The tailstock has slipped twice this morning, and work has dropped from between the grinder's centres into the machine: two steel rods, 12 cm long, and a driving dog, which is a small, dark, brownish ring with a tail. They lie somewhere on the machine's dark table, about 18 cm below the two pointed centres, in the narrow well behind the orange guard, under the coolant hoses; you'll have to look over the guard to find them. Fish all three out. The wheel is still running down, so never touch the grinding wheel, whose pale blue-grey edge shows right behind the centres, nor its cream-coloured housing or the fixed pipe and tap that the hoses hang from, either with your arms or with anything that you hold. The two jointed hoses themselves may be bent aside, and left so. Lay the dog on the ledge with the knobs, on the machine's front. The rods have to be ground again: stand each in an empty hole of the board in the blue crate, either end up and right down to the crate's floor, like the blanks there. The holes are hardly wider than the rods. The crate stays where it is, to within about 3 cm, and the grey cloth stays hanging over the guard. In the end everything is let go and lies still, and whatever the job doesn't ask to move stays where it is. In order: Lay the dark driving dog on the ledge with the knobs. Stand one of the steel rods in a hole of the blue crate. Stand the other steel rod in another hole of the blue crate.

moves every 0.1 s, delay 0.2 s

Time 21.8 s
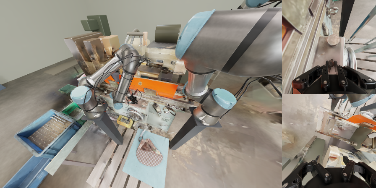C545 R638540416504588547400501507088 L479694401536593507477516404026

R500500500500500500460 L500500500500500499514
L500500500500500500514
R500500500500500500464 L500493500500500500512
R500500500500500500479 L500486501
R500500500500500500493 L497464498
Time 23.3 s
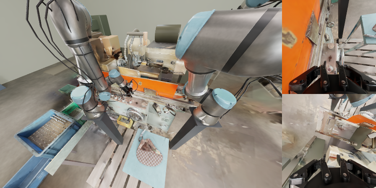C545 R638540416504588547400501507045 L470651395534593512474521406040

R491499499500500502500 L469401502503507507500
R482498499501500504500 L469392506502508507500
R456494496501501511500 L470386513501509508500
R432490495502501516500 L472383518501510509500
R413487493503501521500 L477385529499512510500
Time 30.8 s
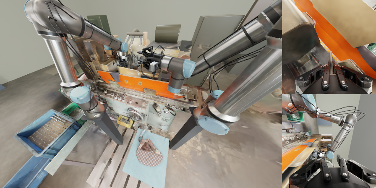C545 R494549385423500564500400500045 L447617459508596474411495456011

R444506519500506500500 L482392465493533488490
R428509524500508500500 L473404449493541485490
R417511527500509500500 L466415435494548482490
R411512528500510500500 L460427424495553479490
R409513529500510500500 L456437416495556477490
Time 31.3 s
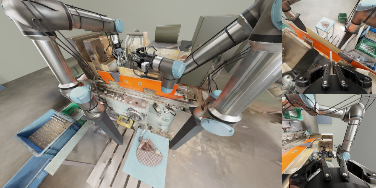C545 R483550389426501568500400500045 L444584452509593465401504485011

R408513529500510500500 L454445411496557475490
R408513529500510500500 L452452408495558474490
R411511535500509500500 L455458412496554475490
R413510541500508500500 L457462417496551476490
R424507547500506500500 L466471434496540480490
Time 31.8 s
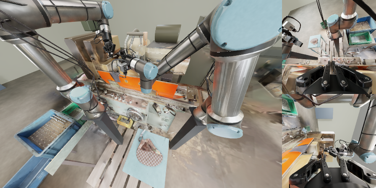C545 R456554398434501575500400500045 L431565427508589455412527540011

R434505552500504500500 L473478448497531484490
R450503545 L483486466498520489490
R464502539 L489491479499512494490
R478501527 L494495488499506497490
R487501517 L497497493500503498490
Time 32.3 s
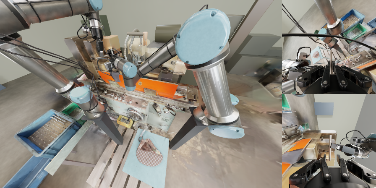C545 R434556411438501579500400500045 L421556409506586450441544568011

R493501510 L498499496
R497501506 L499499497
R499501503
R500500502
hold
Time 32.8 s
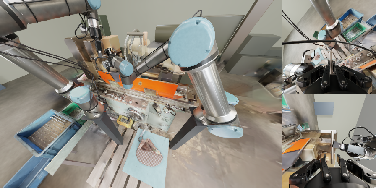C545 R429556416438501579500400500045 L420556407505586449445545571011

hold
hold
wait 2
R500498500501500500460
R500497499501500500460
R500497499501500500460
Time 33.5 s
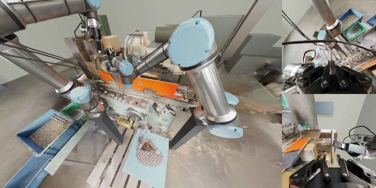C545 R429556417438501579500400500045 L420555406506586449445545571011

R500497499
R500498499500500501463
R500498499500500501478
R500499499500500500489
R500499499500500500489
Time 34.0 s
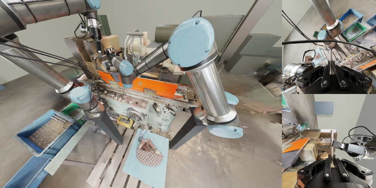C545 R429556417438500579500400500012 L420555407506586449445545570011

R500499499500500500489 L500500501500500500525
L500500500500500500525
R499498499 L500500500500500500525
L500499500500500500525
R500499500493500509490 L500493500505500501517
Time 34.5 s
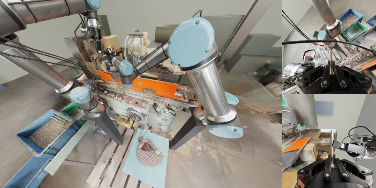C545 R429555417439500579500400500012 L420555407506586449445545570015

R500500501486500518490 L500487501509499502500
R500501501473500535490 L500474502519498503500
R500501501461500549490 L500462502527496504500
R500501501453500561490 L506456507533495505500
R500501501447500567490 L512452510536495505500
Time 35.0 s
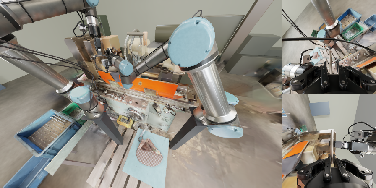C545 R429555416439500579514402511012 L420553407505589455444539573036

R500501501445500571490 L523458517533495504500
R500502501443500573490 L531463522530496504500
R500502501449500566490 L531473521523497502500
R500502501454500558490 L528480518517498502500
R500503500466500542490 L520488512511498501500
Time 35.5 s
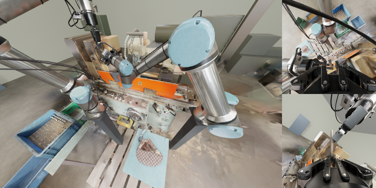C545 R429554416439500579567447552012 L425540411501599488440510579036

R500503500478500527490 L512493507506499500500
R500503500488500515490 L506496503503499500500
R500502500494500507490 L503498501
R500502501497500503490
R500502501
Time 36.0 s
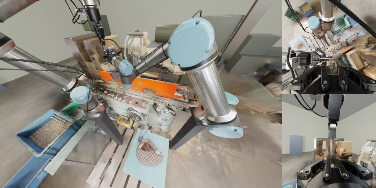C545 R429554416439500579579498561012 L430536415500600499438500579036

R500502501
R500502501
hold
L500500500500500500464
L499500500500501500464
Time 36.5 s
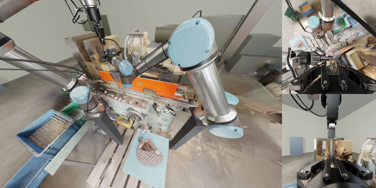C545 R429555416439500579579501561012 L431536415500600500438500578036

L500500500500501500464
hold
L500500500500500500477
L500500500500500500488
L500500500500500500488
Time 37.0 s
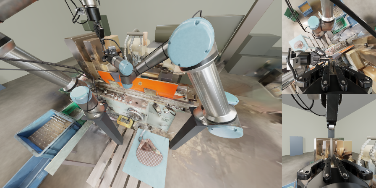C545 R429555416439501579579500561012 L431536415500600500438500579012

R500500500500500500532 L500500500500500500488
R500500500500500500532
R500500500500500500532
R500499500500500500532
R506500492500500500529 L494499508
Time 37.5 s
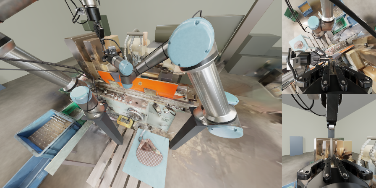C545 R429555416439501579579500561014 L431536415500600500438500579012

R511500485500500500514 L489499516
R531498469506499495500 L465504529500496500490
R548495454512498489500 L443510540499492500490
R562493453521497480500 L421521536498484501490
R569491456528496472500 L405530528497477501490
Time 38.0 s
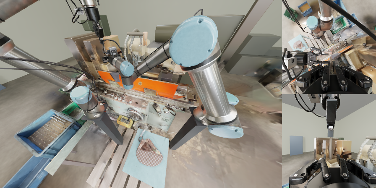C545 R432556414439501579579498561044 L427536418500600500438500578012

R572490461533495466500 L396540514497471502490
R573490466537494463500 L392547502496467503490
R574490469538494461500 L391551491496465503490
R574490470539494460500 L391553483496463504490
R574490470540494460500 L393555475496463504490
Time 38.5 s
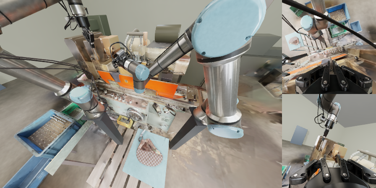C545 R452554401435497576570459559044 L400545426499600497421501561012

R574490471540494459500 L395556469496462504490
R573491471540494459500 L399557461496462505490
R573491471540494459500 L401558455497461505490
R569492472538494462500 L406558447497461506490
R565492473535494465500 L409559441497461506490
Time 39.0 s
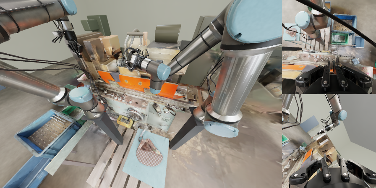C545 R474551393428497570539415536044 L368562419497600492404499527012

R552494478528495472500 L414559434497462506490
R540496483522496478500 L419559429497462507490
R526497489514498486500 L424559423497462507490
R515498493509499491500 L429559418497462508490
R508499496505499496500 L434559414497462508490
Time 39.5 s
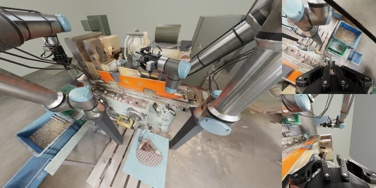C545 R491549386424499565506400506044 L341579401495599487401493487012

R504499498502500498500 L438559411497463508490
R502499499 L442560409497463508490
R501499499 L445560407498464509490
L447561406498464509490
L449562406498465509490
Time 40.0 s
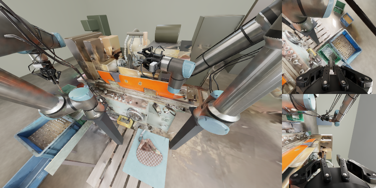C545 R494549385424500564500400500044 L321597376492598482414484451012

L451564406498465509490
L452567407498466509490
L454572410498468509490
L455576414498470509490
L459586424498475508490
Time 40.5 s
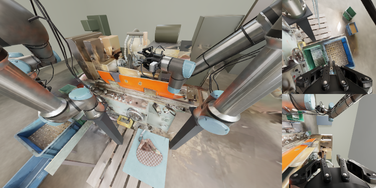C545 R494549385424500565500400500044 L304615349491597477439476424012

L463594434499479507490
L471604451499486505490
L477611465499492503490
L486609478499496501490
L493605487
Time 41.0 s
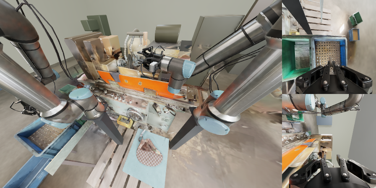C545 R494549384424500565500400500044 L292641328489596474462471412012

L498585492
L501567495
L502544497
L502526498
L501514499
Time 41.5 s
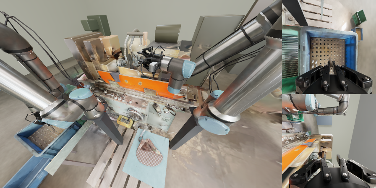C545 R494549384424500565500400500044 L289669324489596473464471411012

L500507499
L500503499
hold
hold
hold
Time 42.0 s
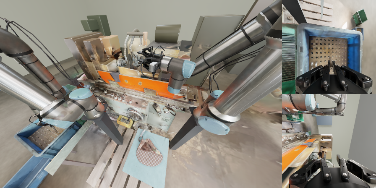C545 R494549384424500565500400500044 L289674324489596473464471411012

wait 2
L501500500
L502501501
L503501501
L503502502
L504502502
L504502502501500500490
L503503501
L502503501
L501504501
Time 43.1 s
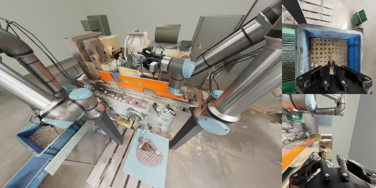C545 R494549385424500565500400500044 L290675324489596473464470411012

L501503500
L501504500
L501504500
L501504500
L501504500
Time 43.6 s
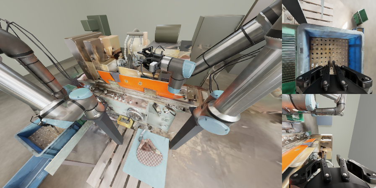C545 R494549385424500565500400500044 L290676324489596473464471411012

L501504501
L500503501
L500504501
L500504501
L500500500
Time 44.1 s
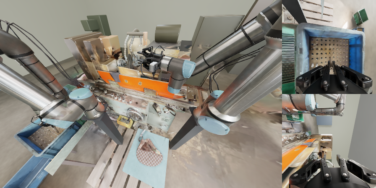C545 R494549384424500565500400500044 L290677324489596473464471411012

L500500500
L501499500
L501498500
L501497500
L500496501
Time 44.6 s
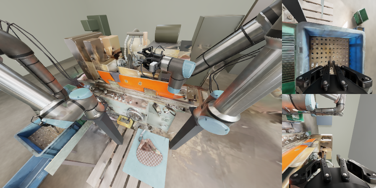C545 R494549384424500565500400500044 L290677325489596473464471411012

L500496501
L501497503
L502498504
L502498502503500500490
L500498499506500498490
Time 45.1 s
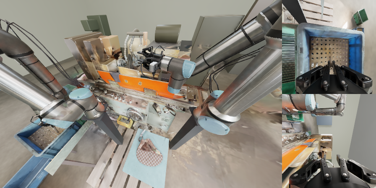C545 R494549384424500565500400500044 L290676325489596473464471411012

L499498496509500497490
L497498494510500497490
L497498493510500497490
L497498493509500497490
L497498494509500497490
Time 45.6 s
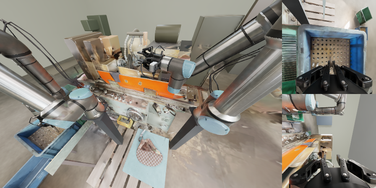C545 R494549385424500565500400500044 L290676324491597479464477410012

L497498494508500497490
L497498495507500498490
L498498496506500498490
L498498496505500498490
L498498497505500498490
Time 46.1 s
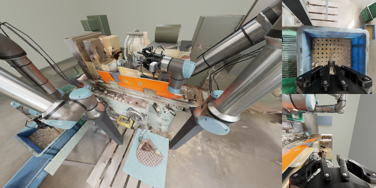C545 R494549385424500565500400500044 L289676322494599487463486408012

L498499497505500498490
L498499497504500498490
L498499497504500498490
L498499497504500499490
L498499497504500499490
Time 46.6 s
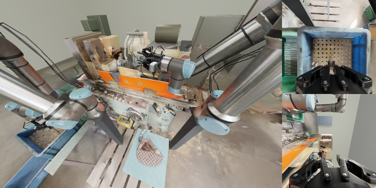C545 R494549385424500565500400500044 L289675321497600492463492408012

L498499497504500499490
L498499497505500498490
L498500497505500498490
L498500497505500498490
L499500497504500499490
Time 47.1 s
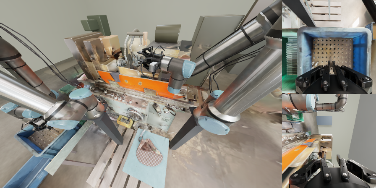C545 R494549385424500565500400500044 L288675320498600496463496407012

hold
hold
hold
hold
hold
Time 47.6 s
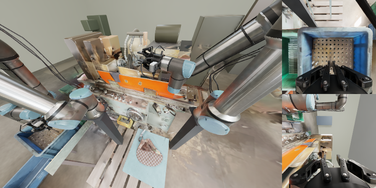C545 R494549385424500565500400500044 L288675319499600500463500407012

hold
hold
hold
hold
hold
hold
hold
L500500499
hold
L500501498
L500501498
L500501498
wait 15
L500500501
hold
hold
hold
hold
hold
L500501500
hold
L500500500
hold
hold
hold
hold
hold
hold
hold
hold
L499500500
hold
hold
L499500500
L499500501
hold
hold
L500501500
hold
L500500500
hold
hold
hold
hold
hold
hold
hold
L500501500
hold
L500502500
L501503500
L501504500
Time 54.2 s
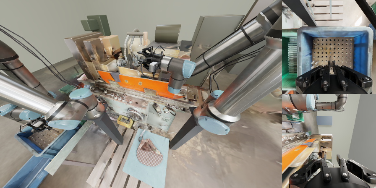C545 R494549385424500565500400500044 L287675319499600501463500407012

L501504500
L500504500
L501503500
L502503500
L503502500
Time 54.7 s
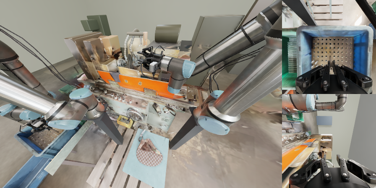C545 R494549385424500565500400500044 L287676319498600501463500407012

L503501499
L503501499
L504500499
L504500499
L503500499
L503500499
hold
